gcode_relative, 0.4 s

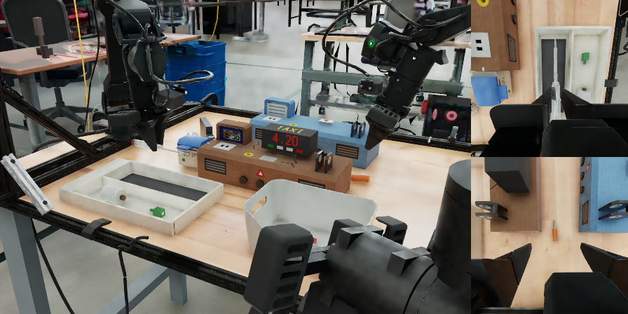R 50 -207 110, 0 35 -94, 100 -2 0, 79. L -189 182 107, 0 -17 -99, -100 -1 1, 12. Camera -844 -372 426, 81 45 -38, 49 -87 -1

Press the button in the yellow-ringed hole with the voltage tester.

T1 G91 G1 X0.0 Y0.0 Z0.0 A0.0 B0.0 C0.0 S79.6
T2 G91 G1 X-0.3 Y-0.4 Z8.0 A0.0 B0.0 C0.0 S0.0
